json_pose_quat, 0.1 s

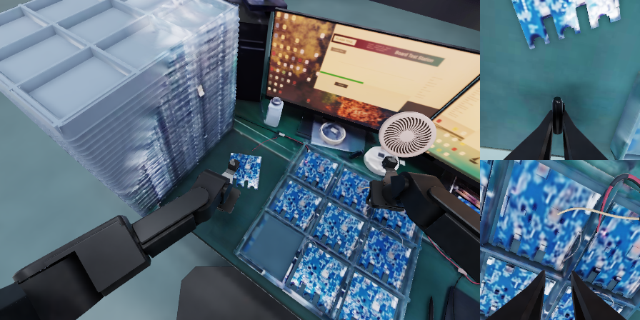R 436 -371 73, 15 -2 -99, -16 -99 0, 28. L 440 76 55, 12 -6 -99, -43 -90 0, 10. Base. Camera 216 25 677, 51 0 -86, 1 -100 0
{"right": {"position": [0.436, -0.371, 0.073], "rotation": [0.006, 0.994, -0.082, 0.075], "gripper": 0.028}, "left": {"position": [0.440, 0.076, 0.055], "rotation": [0.015, 0.973, -0.222, 0.067], "gripper": 0.010}, "base": [0.000, 0.000, 0.000]}

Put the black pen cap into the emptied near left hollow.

{"right": {"rotation": [0.005, 0.994, -0.082, 0.075], "gripper": 0.029}, "left": {"position": [0.449, 0.080, 0.057], "rotation": [0.013, 0.981, -0.183, 0.069], "gripper": 0.000}, "base": [0.000, 0.000, -0.001]}
